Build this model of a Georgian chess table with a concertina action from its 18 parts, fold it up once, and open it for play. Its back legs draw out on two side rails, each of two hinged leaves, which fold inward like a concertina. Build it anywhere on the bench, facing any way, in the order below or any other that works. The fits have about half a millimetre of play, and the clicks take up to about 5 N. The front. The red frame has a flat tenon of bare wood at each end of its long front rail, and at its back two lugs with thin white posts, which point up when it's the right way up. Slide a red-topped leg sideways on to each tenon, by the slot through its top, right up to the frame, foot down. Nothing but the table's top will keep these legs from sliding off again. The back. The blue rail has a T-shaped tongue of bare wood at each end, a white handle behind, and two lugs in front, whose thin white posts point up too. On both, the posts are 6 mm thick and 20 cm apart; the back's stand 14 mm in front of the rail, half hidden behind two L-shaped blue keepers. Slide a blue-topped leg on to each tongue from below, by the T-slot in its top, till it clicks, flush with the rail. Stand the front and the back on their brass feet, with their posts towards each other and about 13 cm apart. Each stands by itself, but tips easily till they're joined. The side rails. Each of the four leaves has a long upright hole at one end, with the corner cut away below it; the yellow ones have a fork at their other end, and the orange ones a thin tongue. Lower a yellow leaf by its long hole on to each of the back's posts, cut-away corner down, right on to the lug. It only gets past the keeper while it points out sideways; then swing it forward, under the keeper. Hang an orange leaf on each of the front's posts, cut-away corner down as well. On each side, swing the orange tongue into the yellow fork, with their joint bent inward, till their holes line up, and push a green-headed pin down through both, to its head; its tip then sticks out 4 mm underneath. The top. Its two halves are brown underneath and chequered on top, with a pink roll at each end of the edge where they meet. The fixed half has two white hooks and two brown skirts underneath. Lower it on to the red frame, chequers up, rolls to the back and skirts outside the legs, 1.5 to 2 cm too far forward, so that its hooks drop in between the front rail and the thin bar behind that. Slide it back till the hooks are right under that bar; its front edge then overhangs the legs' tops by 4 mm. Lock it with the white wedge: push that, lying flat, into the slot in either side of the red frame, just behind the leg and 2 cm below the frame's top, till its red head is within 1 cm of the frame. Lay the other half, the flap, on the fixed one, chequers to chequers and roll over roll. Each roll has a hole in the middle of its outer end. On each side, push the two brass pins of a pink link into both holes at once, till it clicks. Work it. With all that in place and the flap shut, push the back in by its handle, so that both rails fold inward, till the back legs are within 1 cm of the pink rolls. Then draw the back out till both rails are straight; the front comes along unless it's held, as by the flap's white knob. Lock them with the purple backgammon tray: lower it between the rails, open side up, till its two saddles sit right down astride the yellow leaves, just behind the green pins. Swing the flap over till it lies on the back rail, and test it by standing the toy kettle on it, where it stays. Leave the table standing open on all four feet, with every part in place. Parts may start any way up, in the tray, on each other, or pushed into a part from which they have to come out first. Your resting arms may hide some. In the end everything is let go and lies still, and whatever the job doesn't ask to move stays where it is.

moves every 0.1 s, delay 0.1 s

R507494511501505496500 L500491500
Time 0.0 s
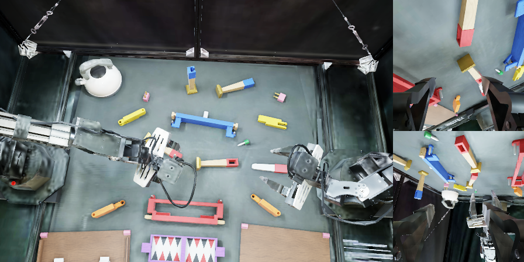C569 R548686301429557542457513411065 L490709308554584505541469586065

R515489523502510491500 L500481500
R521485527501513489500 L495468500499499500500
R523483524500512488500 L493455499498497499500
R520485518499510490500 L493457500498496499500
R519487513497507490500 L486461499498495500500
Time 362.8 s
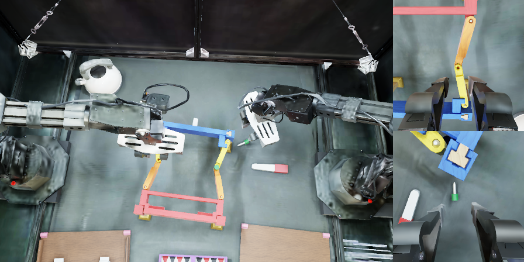C569 R543712331492600497468500595034 L478693307501600500401501513027

hold
R499499501
R500499501
R503512499
R507523498
R507522498
R506521497500500499500
R504521497
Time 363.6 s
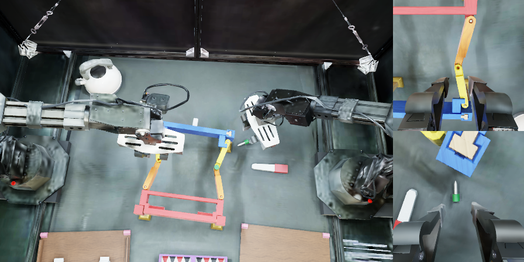C569 R544718331492600497468500595034 L478693307501600500401501513027

R503521497
R502515497
R502513497
R501512497
R501510497
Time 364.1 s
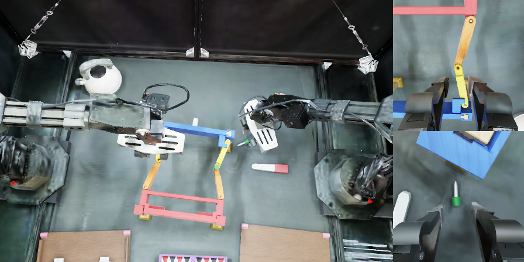C569 R545724331493600497468500595034 L478693307501600500401501513027

R501509497
R501509497
R501510496
R501510496
R501507496
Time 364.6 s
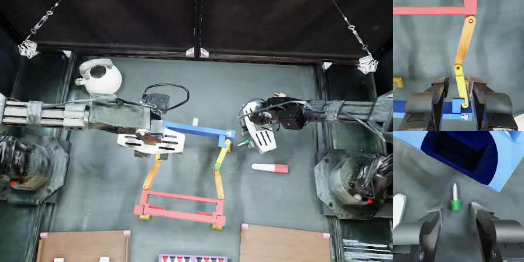C569 R545728331493600497468500595034 L478693307501600500401501513027

R501504496
R501502496
R501501496
R501501496500499500466
R500501496500499500466
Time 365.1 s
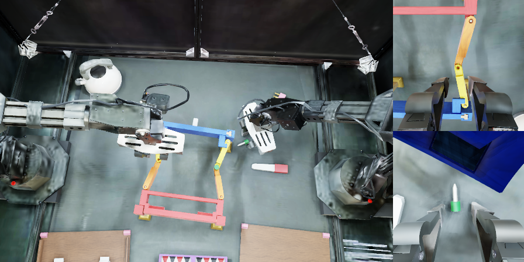C569 R545729331493600497468500595027 L478693307501600500401501513027

R500501497500499500479
R500500498500499500488
R500500498500500500488
R500500499501499500488
hold
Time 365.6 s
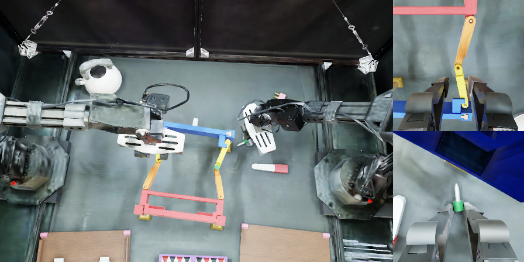C569 R545729330493600497467500595013 L478693307501600500401501513027

hold
hold
hold
R500492500 L486500506502506502484
R501486500 L472500511503512503484
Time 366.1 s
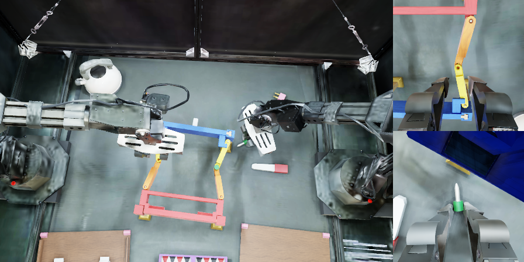C569 R545729330493600498467500594013 L478692307501600500401501514024

R500488501 L474501509503510503490
R498484502 L471503511503510504500
R497479502 L465505513503513505500
R496478503 L465505512503513505500
R498472504 L463506513503513506500
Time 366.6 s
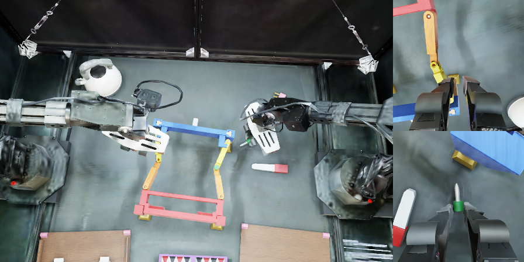C569 R547724329494600497467501594013 L466692312498600505405496532012

R501467504 L460507513503514507500
R501468504 L463507511503513506500
R504465505 L465507510502512506500
R508461504 L465509510502512506500
R511457504 L464509510502512507500
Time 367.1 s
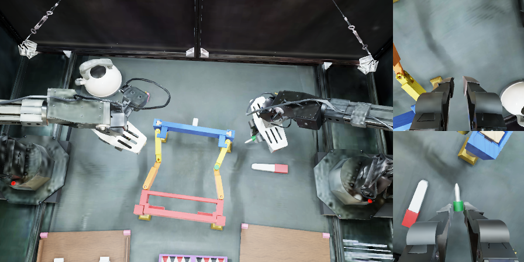C569 R549712328494600497466501594013 L452693317493599510414489550012

R507469505 L474507508502508506500
R502473506503496504490 L470509507501510507500
R499474506505491507490 L463511508501513508500
R498475507505491508490 L464510509501512507500
R495480507506489508490 L467512515504513506500
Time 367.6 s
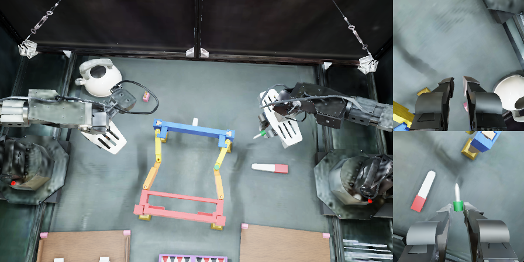C569 R552699327490599500460496591013 L440695321489598515426482564012

R493484508508488509490 L467516522506515505500
R493488507506491507490 L475514519505511503500
R493491507506491506490 L493512524507506498500
R493493506507489506490 L508512530510503494500
R493494506507489506490 L512511530510502493500
